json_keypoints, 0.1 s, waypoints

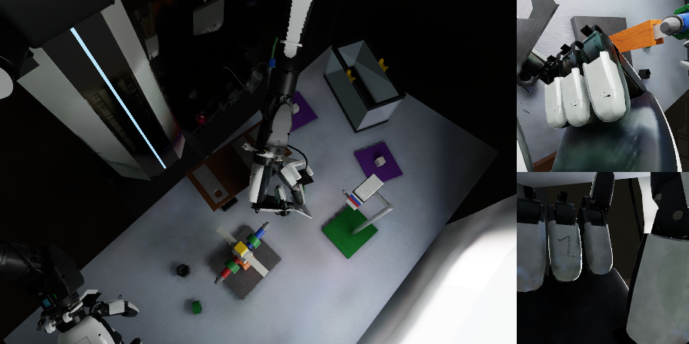R 411 -292 74, 35 69 -63, -89 45 0, 42, tips 39 101 69, 40 35 75, 23 74 8, 39 72 -5, 53 72 -17. L 441 160 89, 49 38 -79, 11 -92 -37, 1, tips 32 -87 67, 31 -58 69, 19 -74 9, 32 -73 -5, 47 -73 -20. Camera 541 -50 857, -27 23 -93, 65 76 0
{"right": {"points": [368.8, -374.8, 150.0, 438.3, -305.7, 74.0, 382.7, -277.8, 74.0], "thumb": [39.0, 101.3, 68.6], "index": [39.8, 34.6, 74.6], "middle": [23.4, 73.8, 8.2], "ring": [38.6, 71.8, -4.9], "little": [52.8, 72.4, -16.7]}, "left": {"points": [382.9, 114.9, 183.8, 442.6, 150.3, 85.4, 440.2, 170.0, 93.3], "thumb": [31.8, -86.7, 67.0], "index": [30.5, -58.2, 68.8], "middle": [19.4, -73.8, 8.8], "ring": [32.0, -72.8, -4.8], "little": [47.3, -72.7, -19.9]}}

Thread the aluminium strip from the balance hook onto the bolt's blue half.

{"right": {"points": [369.2, -373.9, 149.6, 440.6, -305.7, 73.4, 379.9, -275.7, 73.5], "index": [39.8, 35.0, 74.5]}, "left": {"points": [369.8, 120.9, 192.5, 438.8, 130.8, 94.4, 439.4, 150.3, 98.8], "thumb": [31.7, -87.8, 67.5], "index": [30.6, -57.2, 69.3]}}
